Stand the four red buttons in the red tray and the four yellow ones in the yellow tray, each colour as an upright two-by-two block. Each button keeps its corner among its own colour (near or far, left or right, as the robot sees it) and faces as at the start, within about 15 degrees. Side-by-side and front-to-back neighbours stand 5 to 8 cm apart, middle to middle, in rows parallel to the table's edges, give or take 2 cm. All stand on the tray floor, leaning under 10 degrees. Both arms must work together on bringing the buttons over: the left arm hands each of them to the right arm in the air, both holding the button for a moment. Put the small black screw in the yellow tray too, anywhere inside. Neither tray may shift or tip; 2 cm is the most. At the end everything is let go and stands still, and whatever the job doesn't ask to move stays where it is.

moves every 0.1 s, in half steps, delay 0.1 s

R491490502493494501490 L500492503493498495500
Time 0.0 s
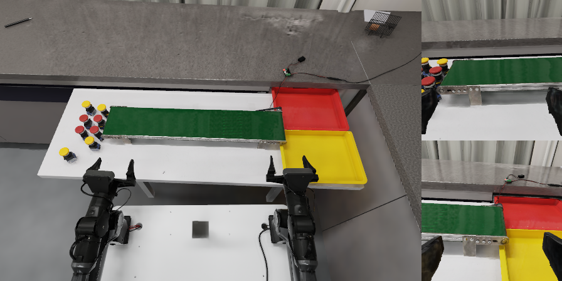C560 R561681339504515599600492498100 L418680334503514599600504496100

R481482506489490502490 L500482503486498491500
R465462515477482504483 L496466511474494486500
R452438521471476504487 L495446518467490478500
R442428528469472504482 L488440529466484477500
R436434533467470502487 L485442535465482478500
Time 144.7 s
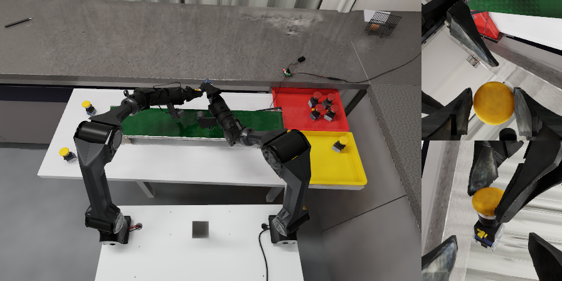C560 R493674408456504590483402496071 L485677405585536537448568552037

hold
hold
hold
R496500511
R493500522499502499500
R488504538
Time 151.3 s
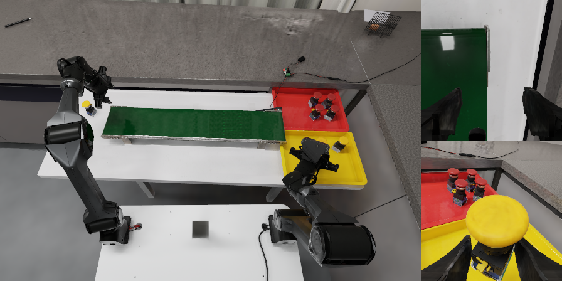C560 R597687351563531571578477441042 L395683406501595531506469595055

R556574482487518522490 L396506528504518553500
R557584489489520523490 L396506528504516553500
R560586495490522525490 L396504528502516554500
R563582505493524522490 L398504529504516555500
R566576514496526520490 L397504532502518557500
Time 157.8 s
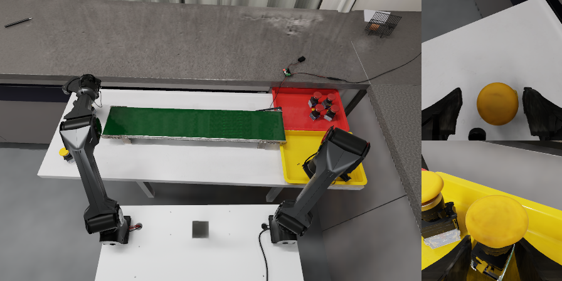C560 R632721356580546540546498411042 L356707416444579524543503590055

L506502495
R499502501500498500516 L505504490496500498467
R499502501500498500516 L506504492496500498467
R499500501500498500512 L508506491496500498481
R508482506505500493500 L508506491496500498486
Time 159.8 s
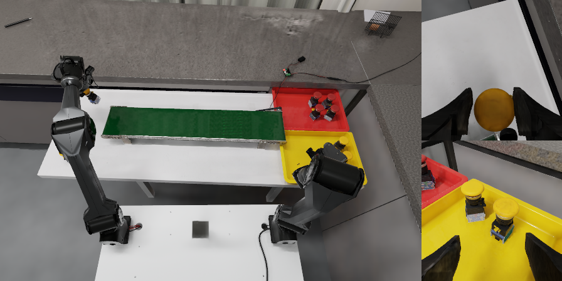C560 R610703350572541555564492423071 L368684414466589532534480592036

R424476519486460481500 L578476503521482460490
R425482524486462481500 L582482505518482460490
R426484525486464481500 L585486508517482459490
R426488528486466478500 L590488508515482457490
R427490530484466476500 L590488508515480457490
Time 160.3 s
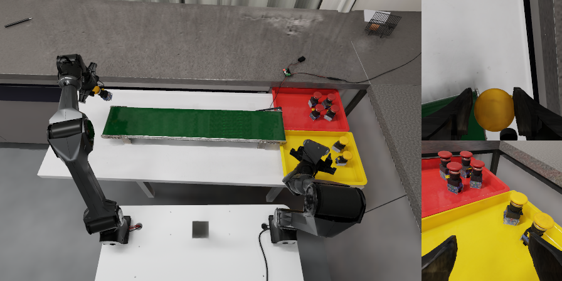C560 R594697355559537572581477446071 L382682412483592535515467593036

R430488533486468475500 L590488508513480457490
R431484534487468474500 L591488510511478455490
R430480538490468471500 L591488510508478455490
R428478542492468470500 L593490509507478454490
R426478544491468468500 L594490507504478454490
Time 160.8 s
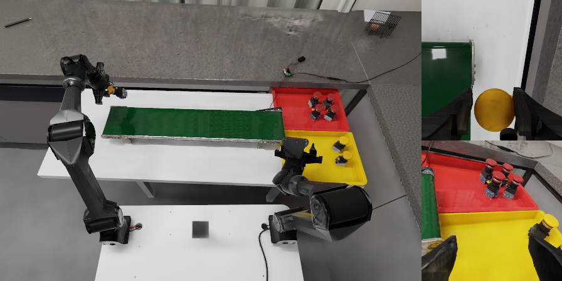C560 R579694361546534582586459469071 L397681411500593536492464593036

R426480544489470467500 L596490506503478452490
R425484542489470467500 L596490506502478451490
R425486542491470465500 L597490505500476449490
R422486542492470464500 L597488505499476450490
R421486543492470464500 L599488506497476449490
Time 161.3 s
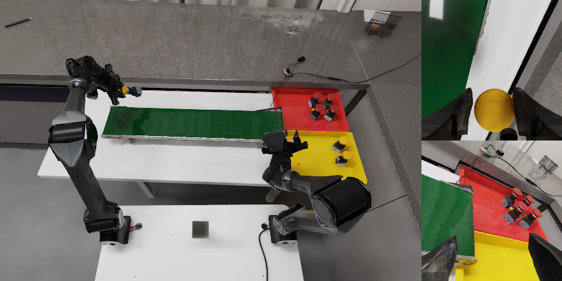C560 R564689368534530589579440490071 L412681409517592535470471591036

R421484543494470463500 L597486507497478449490
R421484543495470461500 L597486507496478447490
R419484542497470463500 L596486509496478447490
R418484543498470462500 L597484510496476445490
R415482543501468462500 L597482510496476445490
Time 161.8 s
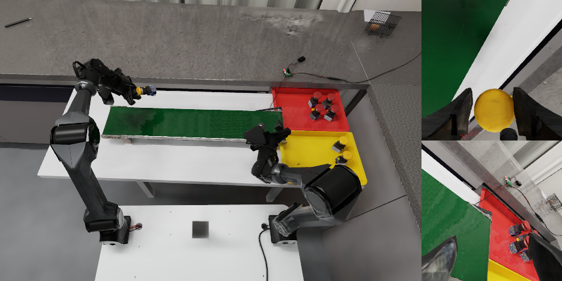C560 R550686376523527593564423507071 L427681407535587533452486587036

R414482544502466460500 L597482510494476444490
R412480543505466461500 L597480510494476444490
R412478543505466461500 L597480510491476444490
R411478541507466462500 L594478510489476443490
R410480543509466462500 L594476510489476443490
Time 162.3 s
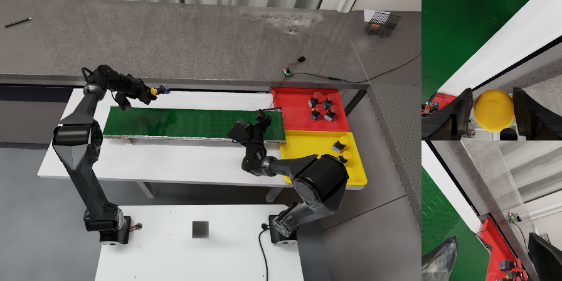C560 R535682384509521597540410516071 L443681406552578534441505580036

R408482541509466462500 L594476510488478441490
R407482540511464464500 L594474510488478441490
R407478540512464465500 L594472507485478441490
R407478537515464465500 L593474509482478441490
R408476538516462467500 L593472509481478439490
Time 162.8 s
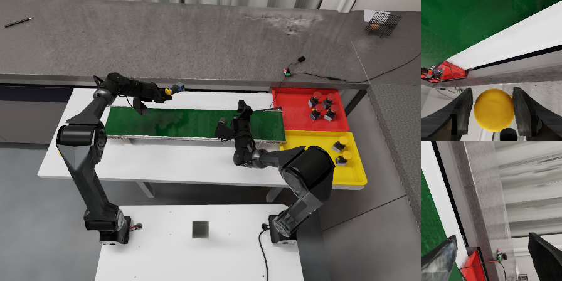C560 R519679391491516598513402517071 L458680405568565535437528572036

R410474537518462468500 L592472507480478441490
R413474540522462470500 L589476507477480440490
R421472540521464473500 L586478507477482440490
R444476531518474481500 L565482510480486451490
R453474528516476485500 L556482509482488455490
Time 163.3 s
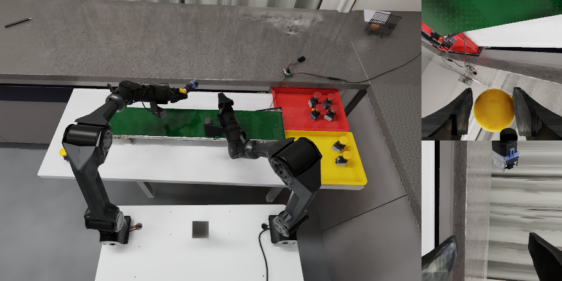C560 R503678398469510595490401507071 L472679404579550536440550562036

R459474529515478490500 L552482510483490459490
R461474529515480492500 L552480507484490461490
R469474525513486497500 L549480507485492465490
R476474524510490499500 L542480508488494468490
R483472523508494501500 L536480508488494471490
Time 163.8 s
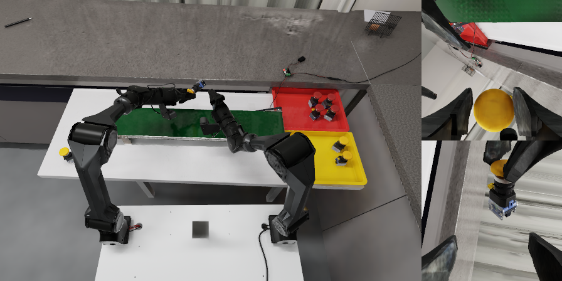C560 R496678403458508591482402500071 L479679404582544537443559558036

R487472522508496503500 L534480508489494472490
R490472516507498505500 L528478507490494474490
R493474517507500505500 L528478507492496475490
R493472519507500505500 L529480506490496477490
R493472519507500505500 L529480506490496477490
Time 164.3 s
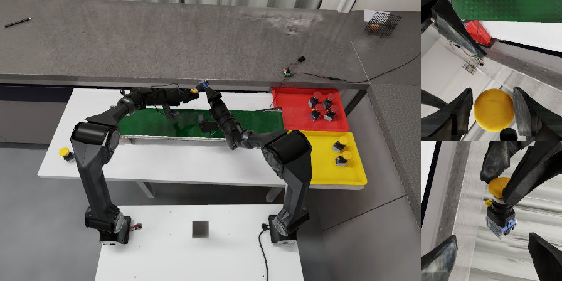C560 R494678405456507590480402499071 L482679404583542537444560557036

R496472517505500506500 L527478506490496477490
R499470511505500506500 L522476507492496475490
R499470508505502506500 L519476510492496475490
R501470507507502505500 L518476508493496477490
R501468507508502506500 L518478508493496477490
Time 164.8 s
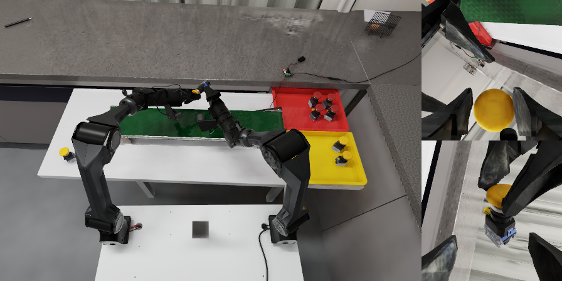C560 R493678407456508589480402499071 L483679404583542537444561556036

R501470507508502506500 L518476508493496477490
R501472504505502506500 L515476508493496480490
R503478503504502504500 L512476505497498484490
R503484503 L508480503498498489490
R503486500 L506486500498500491490
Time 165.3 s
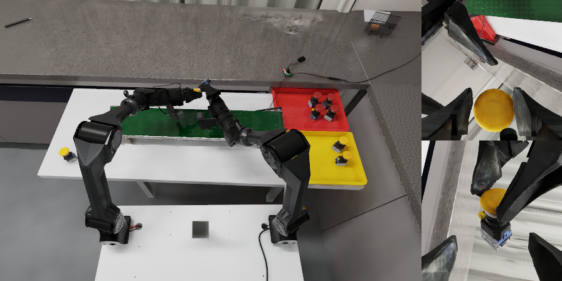C560 R493676408457506590482402498071 L485678405585537538448567553036

R501488499 L503492500
R501490499 L500496500
R500494500
hold
hold
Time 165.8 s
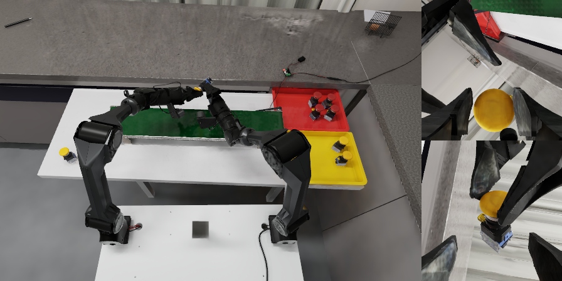C560 R493675408457505590483402497071 L485677405586535537449568553036

hold
R496496511
R494492524
R491494538
R486506547
R483520544495498497500
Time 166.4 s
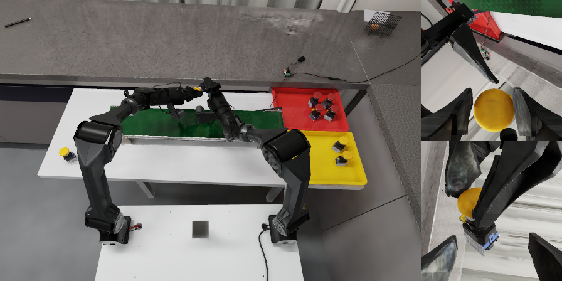C560 R492670413458501591485401494071 L485677405586535537449568553036

R484524536493498495500
R486524526495498494500
R487520519496498496500
R492518512
R494516508
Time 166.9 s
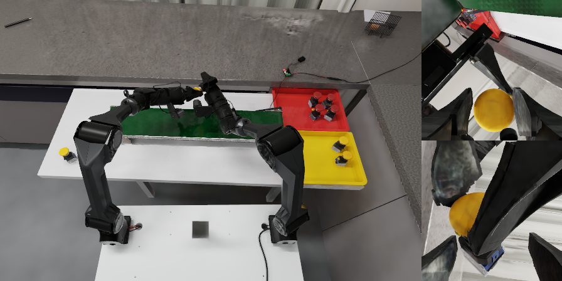C560 R489671418457502590484401495071 L485677405586535537449568553036

R496516504496498496460
R497516503496498496460
R496510501497498497460
R493500498501498499468 L499504499
R496500498501498499468 L499504499
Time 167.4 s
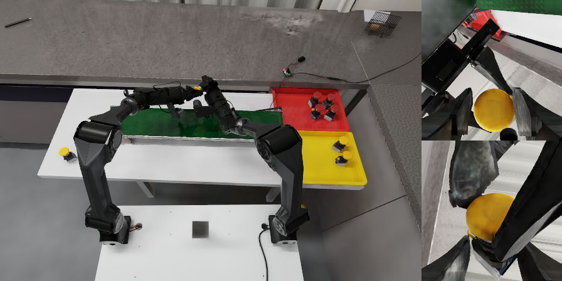C560 R490673419458505590483401497044 L485676405586535537450568553036

R496500498501498499468 L500504500
R496500498 L500504500500500500514
R496500498 L499504499500498500513
L499504499501500501508
hold
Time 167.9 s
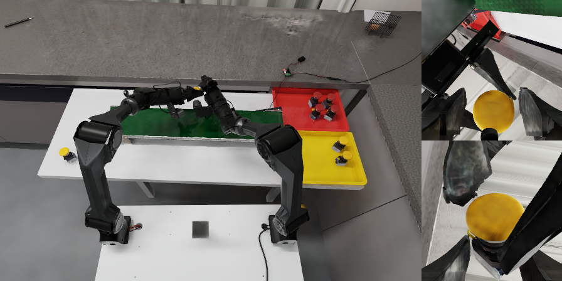C560 R489673419456504590482402496044 L485677405586535537450568553048

hold
hold
L486494496
L475488490
R510502496 L457480479
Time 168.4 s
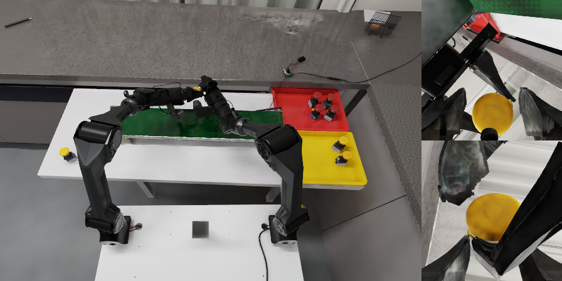C560 R489673419456504590482402496044 L484677405586536537449568553048

R519504491 L442472471
R540512478496506504490 L435474466504504507500
R560514465492514509490 L433480463506506516500
R575510461489524518490 L434490462511508528500
R582508460488534526490 L434498462512510535500
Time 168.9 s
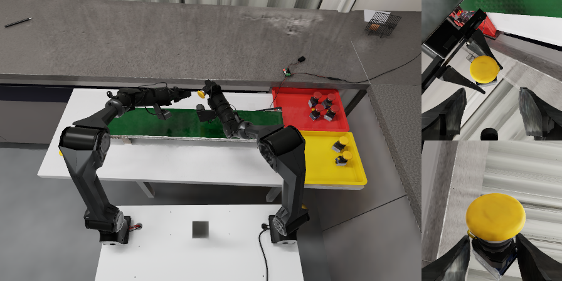C560 R496676414462506592485401500044 L471672399584539538445562556048

R582510460487538530490 L431506465513510539508
R576512457485538532490 L430512466513512542508
R575516455484534530490 L428518467513512542500
R575520455485532532490 L427522469512514543500
R572524455485530532490 L425524470512514543500
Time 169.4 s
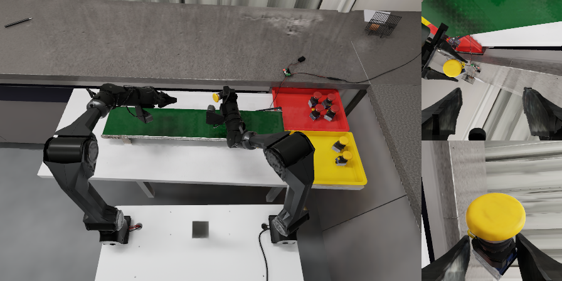C560 R513677406487509599509401510044 L458671392574556536437539567055

R571526453487530533490 L424526471512514543500
R569528455485528535490 L422526473513514542500
R569530455486526536490 L421528474513516542500
R568532453488524535490 L419528475512516543500
R565534453489522533490 L419530475512516543500
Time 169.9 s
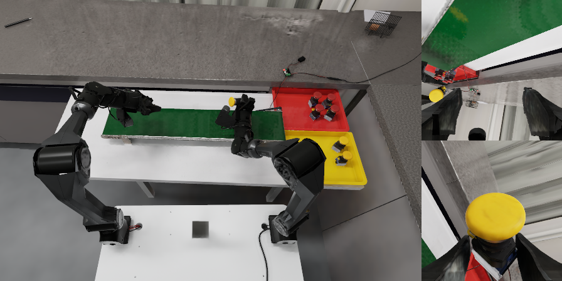C560 R529679398508514599536407510044 L444672385562571534439515578055

R564534454491522535490 L418530477509516543500
R565536456491520535490 L416530478509518543500
R565538456492520534490 L416532478509518543500
R568540456492520534490 L415530479509520543500
R568540456494520535490 L414530478507520544500
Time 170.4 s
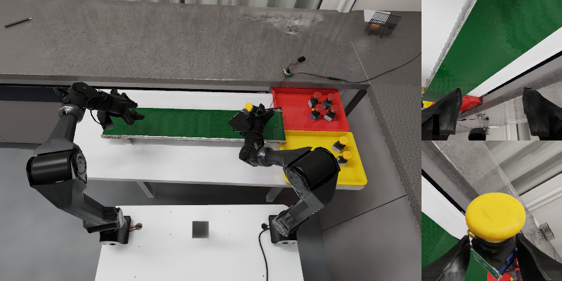C560 R544681388522520596561421503044 L429674379547582533450494586055

R568542456495520534490 L414532478506520543500
R568544456495522534490 L411532478504520544500
R567546455497522532490 L411532478504520544500
R567544455498522531490 L409532476503520546500
R567544455498522531490 L408532477503522546500
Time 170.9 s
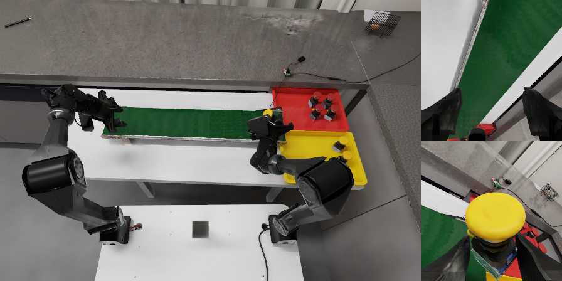C560 R559684379534524591579440486044 L415676373531590531467479592055

R566544457500522530490 L406532479501522547500
R565546456500524530490 L405532477501522547500
R566550457500524530490 L405532477499522547500
R566550457500526530490 L402530480500522548500
R568554462501526528490 L399528482501522550500
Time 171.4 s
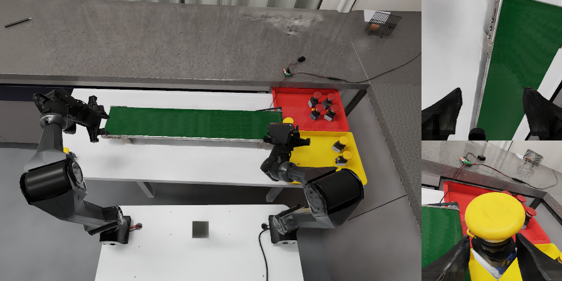C560 R574687371548527584585462464044 L402679366514595527488474596055

R566556466500526527490 L396528482500522551500
R567560473498528525490 L395526484500522551500
R566564479497528524490 L395526484498522552500
R565572486496530525490 L392524483497522554500
R564576491496532525490 L392524483497524554500
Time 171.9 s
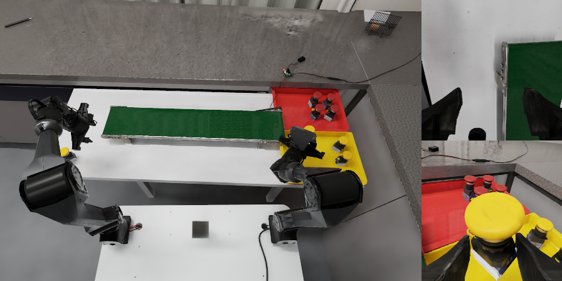C560 R591692365563530572577483439044 L388682360494596526508474596055

R561578502496534525490 L390524485495524555500
R560578508494534524490 L392526486494524556500
R559578515494536524490 L393528488492524558500
R559580515494540524490 L393528488492524558500
R554582516493538522490 L394530492492524558500
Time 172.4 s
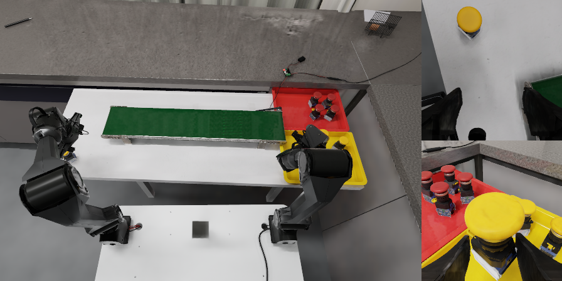C560 R605701368576537553558497419044 L373687353472593523525484595055

R551582516490534519490 L401532497492526558500
R534568508489520515490 L422522505494522545500
R525566504488508511490 L434526513495520539500
R520566504488500508490 L441530515492520536500
R517562507488496508490 L448532517492520534500
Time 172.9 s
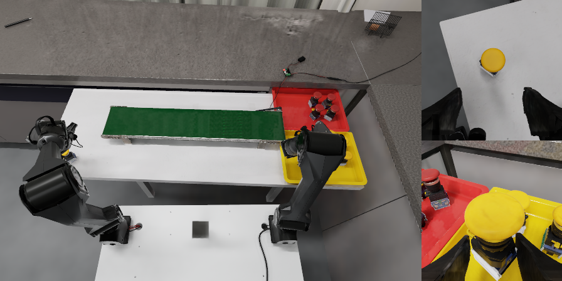C560 R614709371582542539542500409044 L362692350453586521534495594055

R509558508490494506490 L458532521495520528500
R504556504491494505490 L466530525496520522500
R501554501491494505490 L472528525496520517500
R500546500491494505490 L477524526496520514500
R500540497493494504490 L480524526495520512500
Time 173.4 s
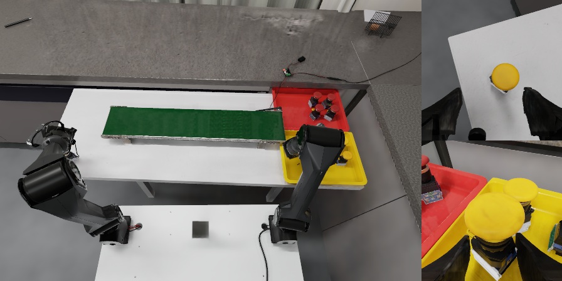C560 R616715373581544539543500410044 L357696349445581521535499594055

R497540497493496504490 L483526526496520511500
R498540494493496504490 L484524525495520510500
R498538494491496502490 L487520522497520508500
R498536494491496502490 L490514522497520508500
R496532493491496502490 L490514519495520510500
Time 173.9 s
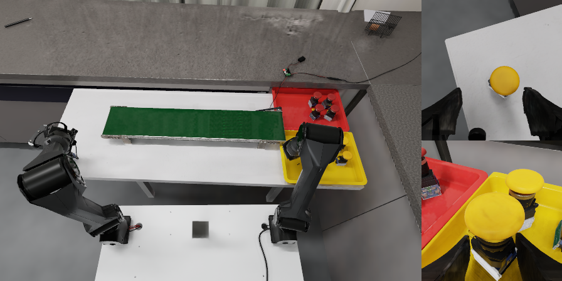C560 R616718373581544539543500410044 L356698350445580521535499594055

R496528493493496504490 L490512519494518508500
R496526493493496504490 L490512519494520508500
R496526493493498504490 L492508518495518507500
R495526491493498504490 L492502512498514507500
R495526491493498504490 L494500505497508505500
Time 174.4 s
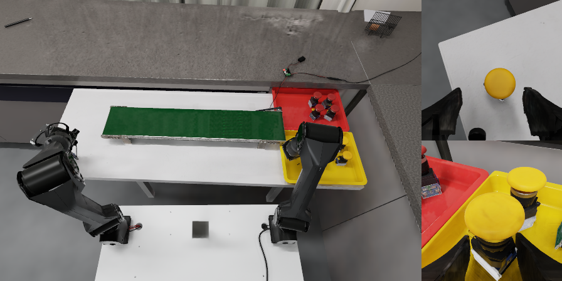C560 R616719373581544539544500410044 L355700353444579524541501591055

R496522493493498504490 L496498501
R496516493494498502490
R498512494
R498508494
R499506496
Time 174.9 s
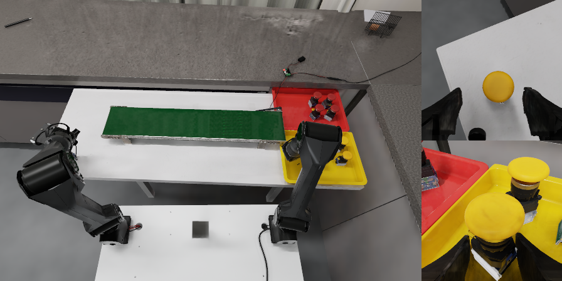C560 R616721373580545539544498410044 L355700353444579525543502590055

R499504496
R499504496
R499504496
R499504496
R500502497
R500504497
R500504497
R500502497
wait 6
L497510503
L493518504
L490526506
L488526508
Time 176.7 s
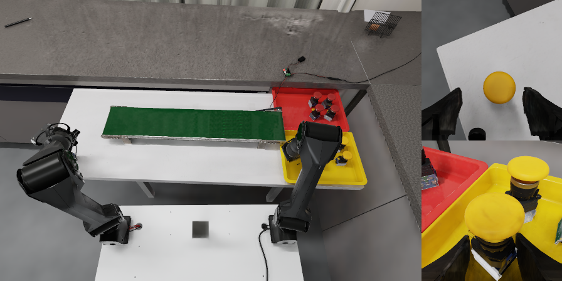C560 R616721372580545539545498411044 L354702353444579523542504591055

L490524509
L493520507
L494518505
L494518502
L494516502
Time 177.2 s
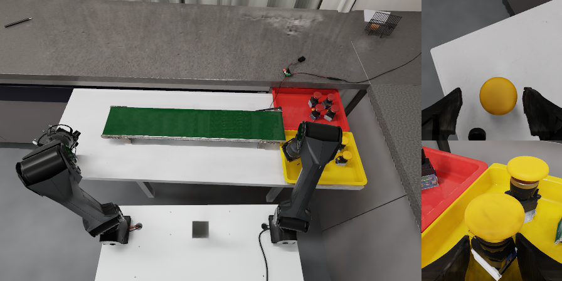C560 R616721372580545539545498411044 L352706354443579524542503590055

L496514501
L496514498
L499508499
L500504497
L502502496
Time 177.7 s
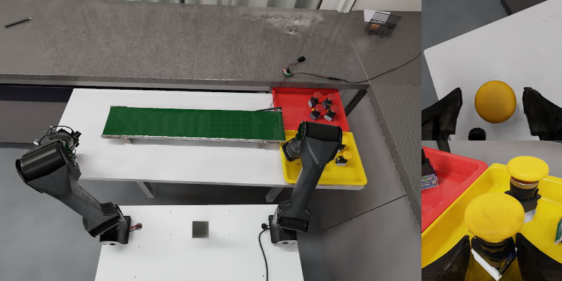C560 R616721372580545539545498411044 L351708355444579525543502590055

L500504494
L500504494
L502502496
L502504496
L502502496
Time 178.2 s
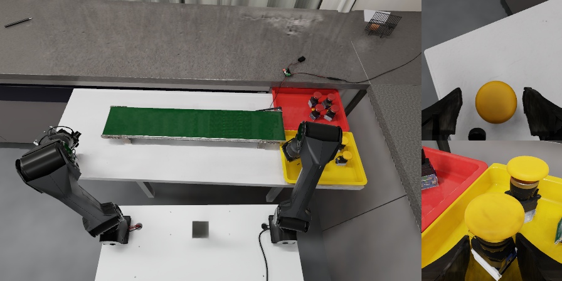C560 R616721372580545539545498411044 L351708355444579525543502590055

hold
hold
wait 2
L497494505
L496492511
L497494508
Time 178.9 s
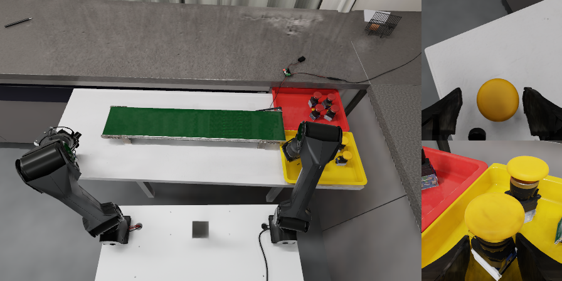C560 R616721372580545539545498411044 L351708355444579525544503590055

L497494505
R499502501500500500514 L497496503500498500467
R499502501500500500513 L498496504500498500467
R500500500500500500510 L497496503501498501481
R505488506503500495500 L497496503501498501486
